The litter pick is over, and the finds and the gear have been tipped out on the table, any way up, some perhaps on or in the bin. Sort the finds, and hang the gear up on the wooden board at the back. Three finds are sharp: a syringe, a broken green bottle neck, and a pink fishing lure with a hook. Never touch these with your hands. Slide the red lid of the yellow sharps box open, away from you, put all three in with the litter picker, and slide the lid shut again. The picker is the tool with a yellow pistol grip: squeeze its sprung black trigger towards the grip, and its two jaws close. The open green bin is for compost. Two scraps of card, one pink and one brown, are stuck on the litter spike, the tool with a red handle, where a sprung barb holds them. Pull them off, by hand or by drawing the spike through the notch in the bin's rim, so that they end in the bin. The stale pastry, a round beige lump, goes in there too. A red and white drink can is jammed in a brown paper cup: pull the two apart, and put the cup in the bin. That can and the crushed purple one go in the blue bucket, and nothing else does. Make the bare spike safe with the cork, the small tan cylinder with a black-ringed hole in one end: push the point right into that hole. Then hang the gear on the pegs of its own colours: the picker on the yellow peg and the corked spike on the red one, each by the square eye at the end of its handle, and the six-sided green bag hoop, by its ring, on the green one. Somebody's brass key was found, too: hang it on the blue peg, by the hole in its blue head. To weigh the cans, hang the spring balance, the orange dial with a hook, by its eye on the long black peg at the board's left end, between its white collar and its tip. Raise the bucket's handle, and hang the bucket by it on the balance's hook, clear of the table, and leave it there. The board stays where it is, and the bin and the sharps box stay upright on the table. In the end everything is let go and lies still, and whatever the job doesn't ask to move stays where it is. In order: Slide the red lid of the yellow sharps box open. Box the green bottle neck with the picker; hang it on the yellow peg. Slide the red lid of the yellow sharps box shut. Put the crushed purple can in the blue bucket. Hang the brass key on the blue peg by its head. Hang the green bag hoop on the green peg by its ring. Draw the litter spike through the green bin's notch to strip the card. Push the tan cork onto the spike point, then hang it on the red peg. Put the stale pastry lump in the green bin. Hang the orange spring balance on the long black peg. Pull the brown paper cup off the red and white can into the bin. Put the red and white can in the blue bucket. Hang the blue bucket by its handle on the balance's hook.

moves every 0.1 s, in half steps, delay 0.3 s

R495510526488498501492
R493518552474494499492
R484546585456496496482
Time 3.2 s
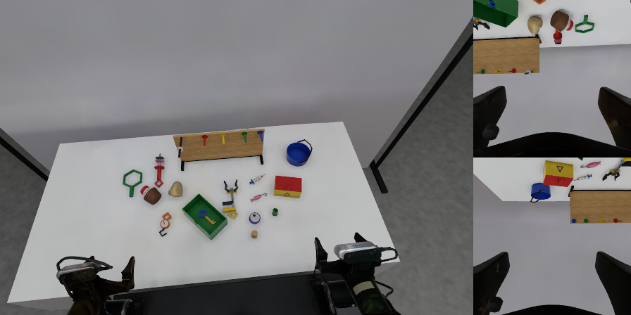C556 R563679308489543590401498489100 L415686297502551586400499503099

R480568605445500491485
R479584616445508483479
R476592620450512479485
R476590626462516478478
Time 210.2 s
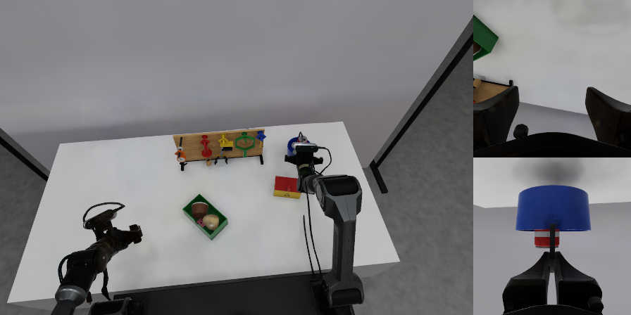C556 R562729416509535593400500509005 L409712323498582557404514477072

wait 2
R489494491
R476488482500498500496
R457478466
R442470456500494500496
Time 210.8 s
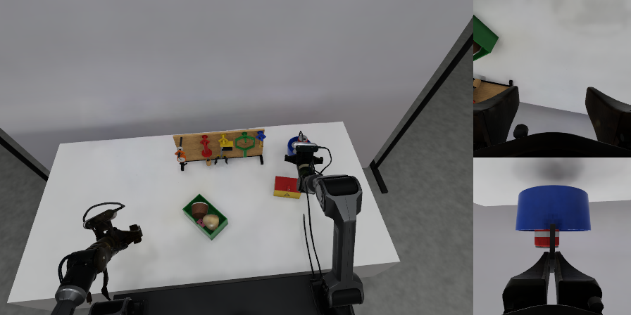C556 R563728416509535593400500510005 L409712323498582557404514477072

R433468449500494500496
R431470447
R429478447500496500496
R427486447500496500496
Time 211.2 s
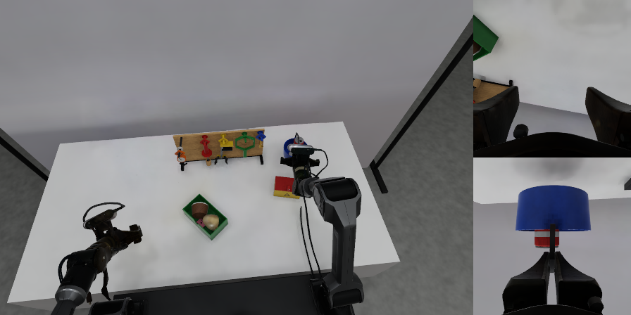C556 R555724409507535594400500507005 L409712323498582557404514477072

R427494447500494500496
R425498448
R422500450500496500496
R422502450498496500496
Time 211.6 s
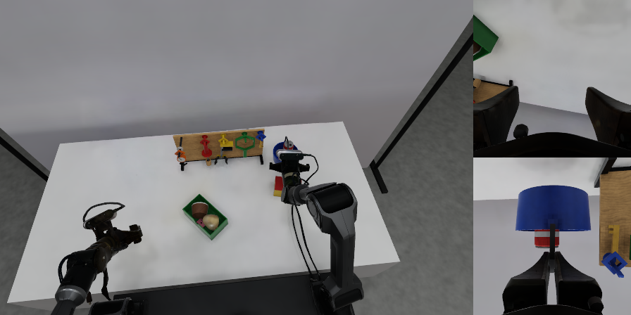C556 R542720400504534594400500505005 L409712323498582557404514477072

R422504456498496498496
R420504460498494498496
R415506468
R410506477500494500496
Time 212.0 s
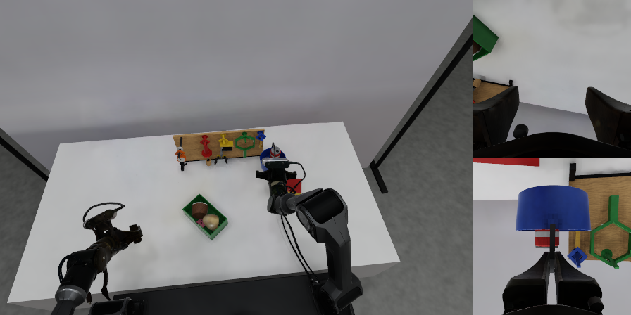C556 R529720392502534594400500502005 L409712323498582557404514477072

R409514483
R409526485498494498496
R411532485498494498496
R409534485498494498496
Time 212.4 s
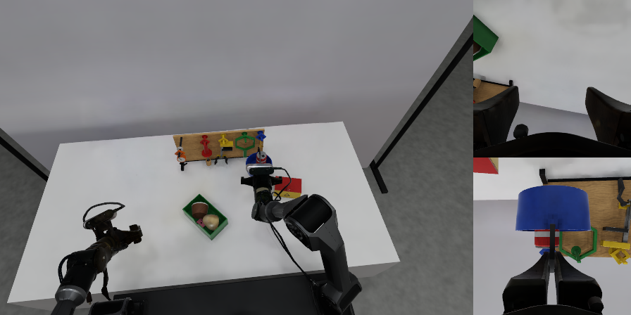C556 R516719388499533594400500499005 L409712323498582557404514477072

R409534487498494498496
R409534487498494498496
R409532487498494498496
R407530487498494496496
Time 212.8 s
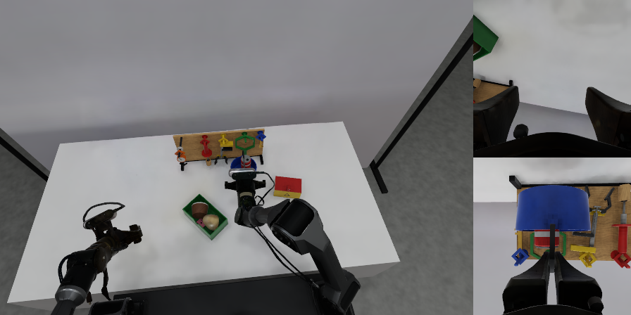C556 R501722385496533594400500496005 L409712323498582557404514477072

R407528489498494496496
R407528487498492496496
R407524489498492498496
R404522491496492498496
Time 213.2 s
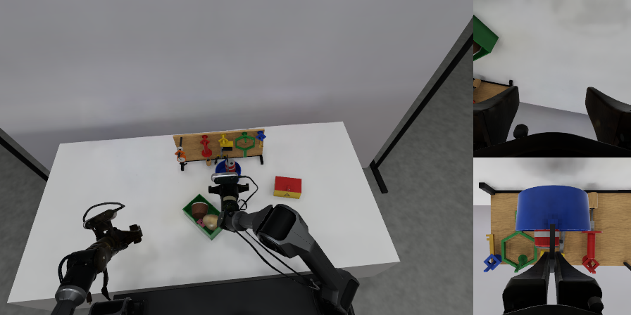C556 R484725383493533594400501493005 L409712323498582557404514477072

R403518503496492498496
R405518511496492496496
R411518524496490496496
R415518532496490496496
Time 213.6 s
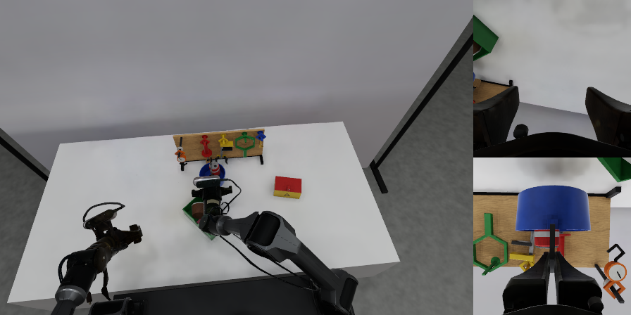C556 R471727382491533594400501490005 L409712323498582557404514477072

R429518531496490498496
R439516526496492498496
R456516516496492498496
R467516507496492498496
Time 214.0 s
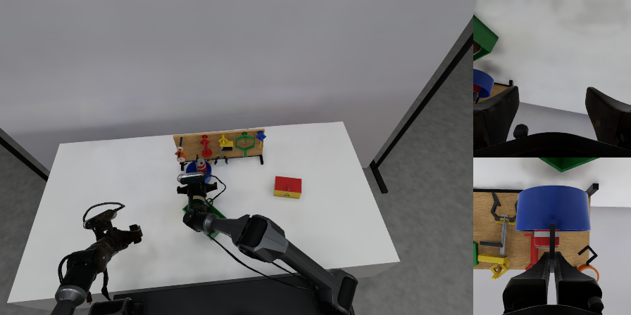C556 R456727386489533594401501488005 L409712323498582557404514477072

R478514504496492498496
R482514502498492498496
R484512500498492500496
R484512500498492500496
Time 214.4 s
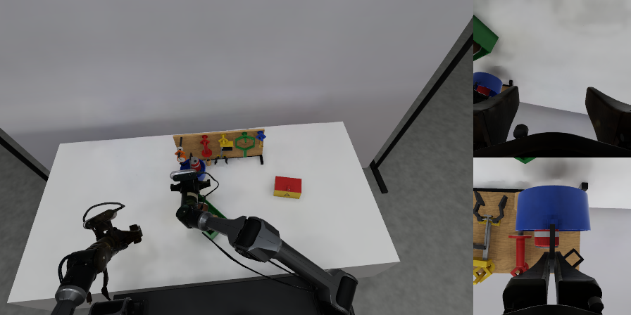C556 R452728388489534593401502488005 L409712323498582557404514477072

R484512500498492500496
R484512500500492500496
R488510501500494500496
R492504501
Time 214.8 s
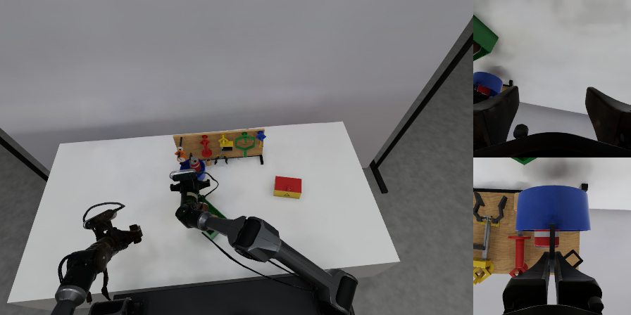C556 R452728388489534593401503487005 L409712323498582557404514477072

R496498502
R498494502
R500494502
hold
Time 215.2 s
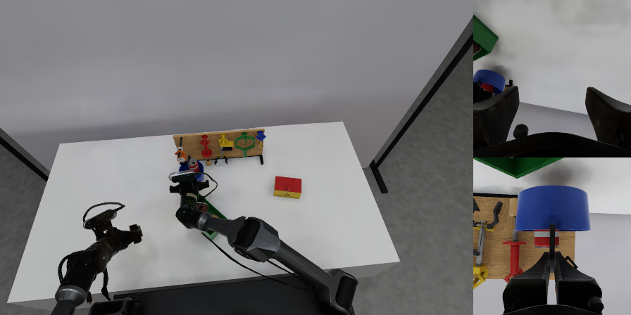C556 R450730388487535593401503485005 L409712323498582557404514477072

hold
hold
R498498502
R496498504
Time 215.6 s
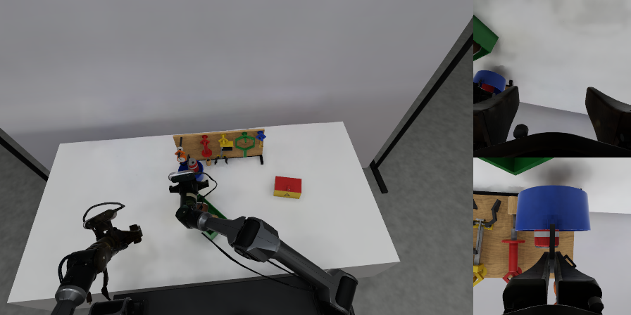C556 R450730388486535593401503484005 L409712323498582557404514477072

R492498501
R492504499498498500496
R492510497
R490514495
R490514495
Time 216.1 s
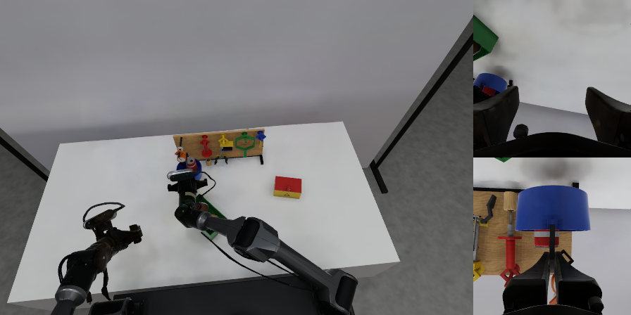C556 R449728389485533593401502484005 L409712323498582557404514477072

R488516495
R489518493498498498496
R489518491
R489520489
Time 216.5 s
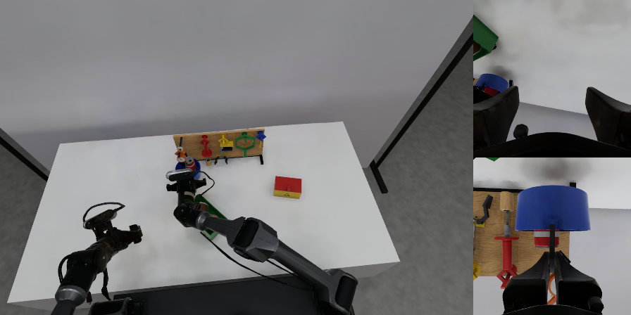C556 R447728389485533593401501484005 L409712323498582557404514477072

R487518489
R489520489
R491524489
R495526489
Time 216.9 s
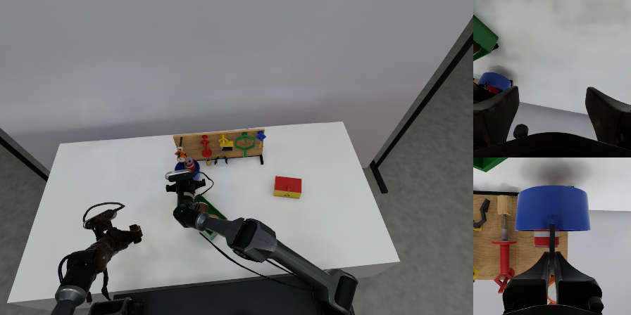C556 R446730389485533593401501483005 L409712323498582557404514477072

R497526492
R497520492
R497516492
R497512492
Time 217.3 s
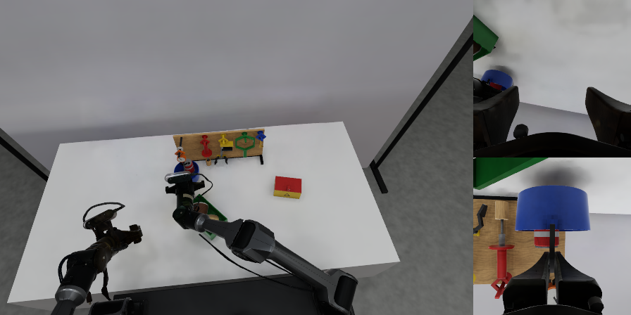C556 R445733389484534593402502483005 L409712323498582557404514477072

R497510492
R497512492
R497512492
R497512492
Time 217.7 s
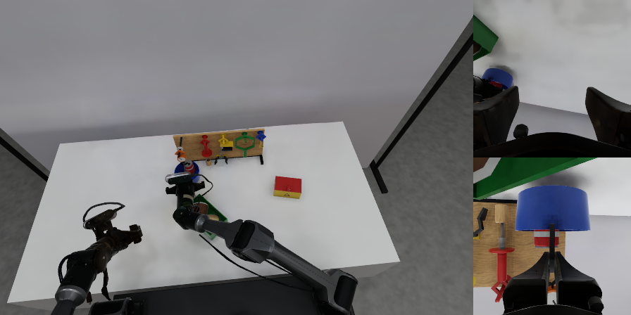C556 R445734389484534593401502483005 L409712323498582557404514477072

R499510492
R501508494
R502508496
R504508498
R504506500
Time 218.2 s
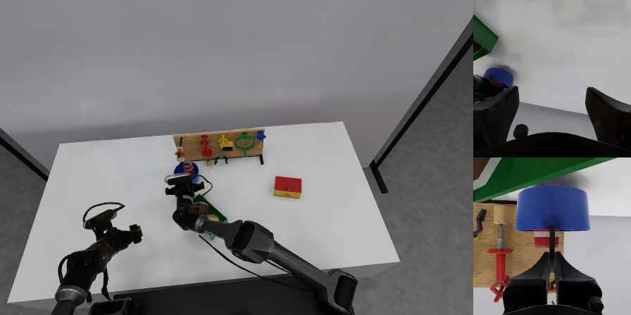C556 R445734388484534593402502482005 L409712323498582557404514477072

R504506500
R502506500
R502506500
R502504500
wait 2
R502504500498498500520
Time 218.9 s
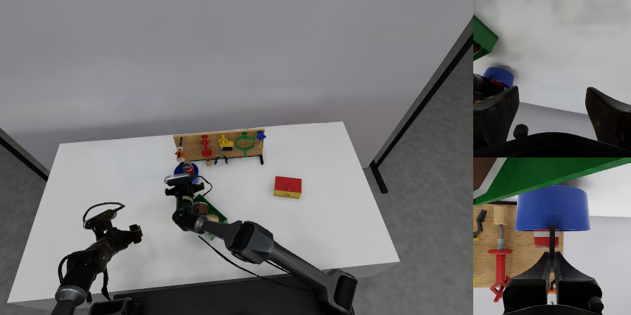C556 R445735388484534593402502483005 L409712323498582557404514477072

R500506500498498500520
R501500492498498500514
R500488484
R499480468
R498468456
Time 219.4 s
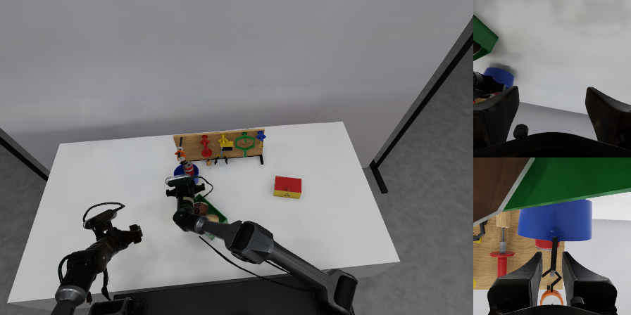C556 R446736388485535593402503483023 L409712323498582557404514477072

R505462452500496502500
R511460451500494500500
R538462456495488493500
R564462464489484489500
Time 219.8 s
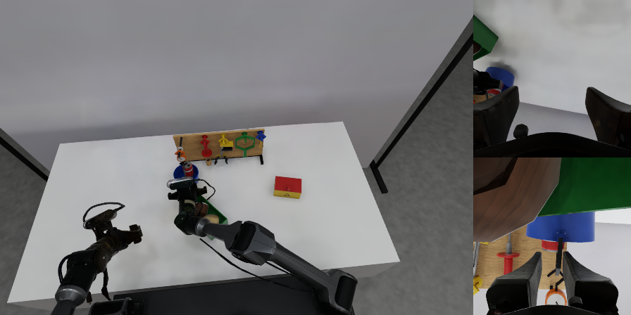C556 R448736382485537592402504482024 L409712323498582557404514477072

R590464463479478488500
R606464462473474489500
R623466458468474495500
R629466452468474499500
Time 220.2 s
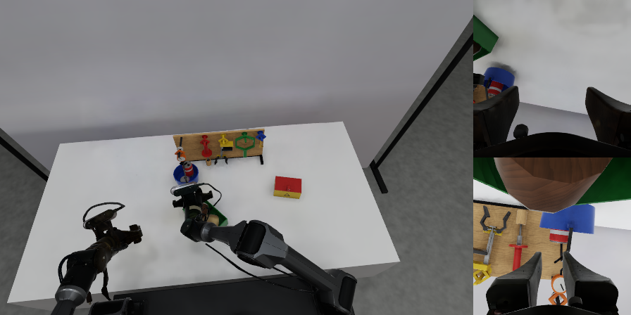C556 R458731374481544588404511474024 L409712323498582557404514477072

R634468447465478505500
R634468443465482507500
R636468441467488509500
R636470441469494511500
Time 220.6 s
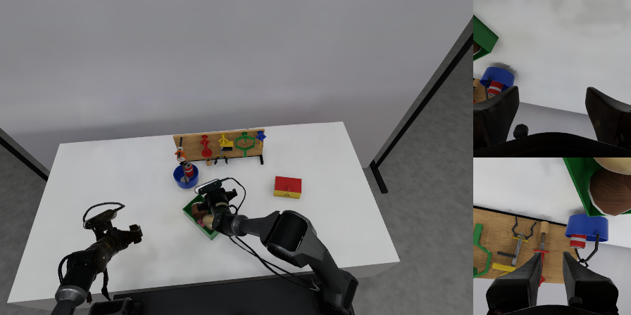C556 R481725366472560575409508460024 L409712323498582557404514477072

R636470441471500513500
R636472441473502513500
R639472439477508512500
R639472439479514510500
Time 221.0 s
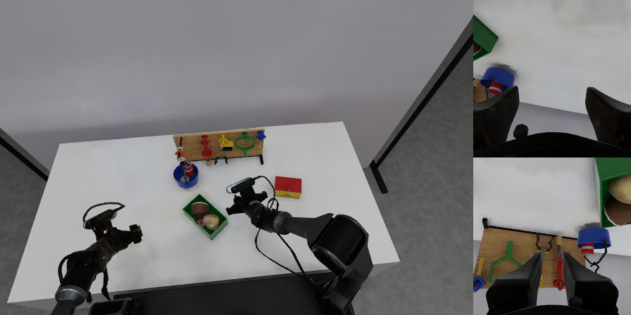C556 R505720357466570563410496456024 L409712323498582557404514477072

R639470439483520508500
R641470439483528506500
R638474441488532501500
R632478443490536499500
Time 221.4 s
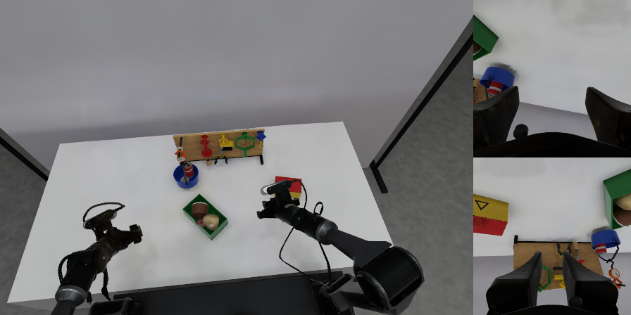C556 R529714348465574557408484465024 L409712323498582557404514477072

R601486452494530497500
R572492463494522497500
R536496477496512500500
R515498487498506502500
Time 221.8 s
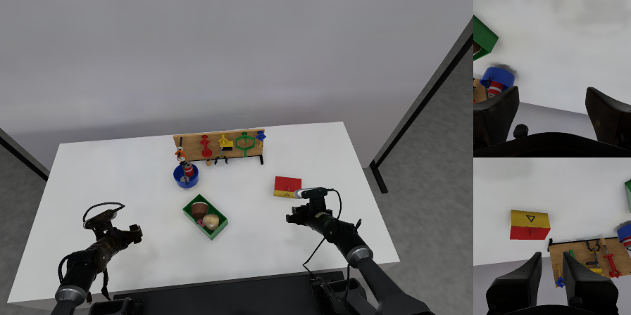C556 R551710340477577560403483484024 L409712323498582557404514477072

R505500492
R501500494
hold
hold
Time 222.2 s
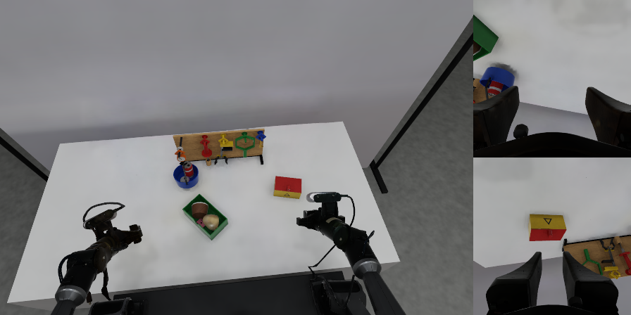C556 R555709337481577560402483490024 L409712323498582557404514477072

hold
hold
hold
hold
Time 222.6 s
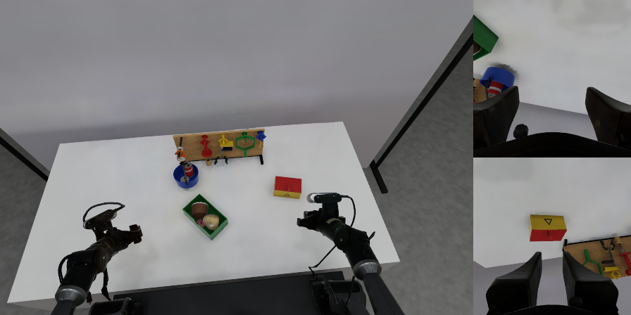C556 R555709337480577560402483489024 L409712323498582557404514477072

hold
hold
hold
hold
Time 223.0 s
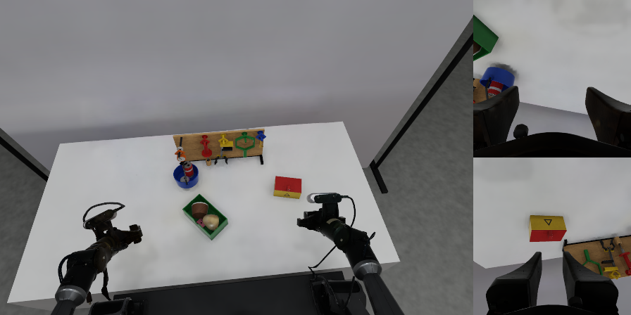C556 R555709337480577560402483490024 L409712323498582557404514477072

hold
hold
hold
hold
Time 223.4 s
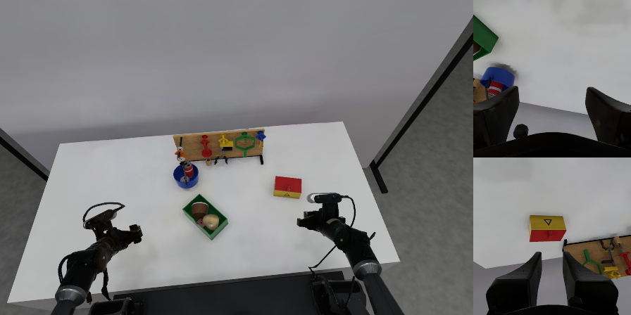C556 R555709337480577560402483490024 L409712323498582557404514477072

hold
hold
hold
hold
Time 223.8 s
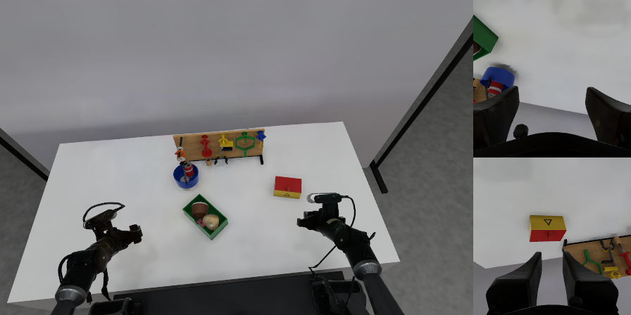C556 R555709337480577560402483490024 L409712323498582557404514477072

done
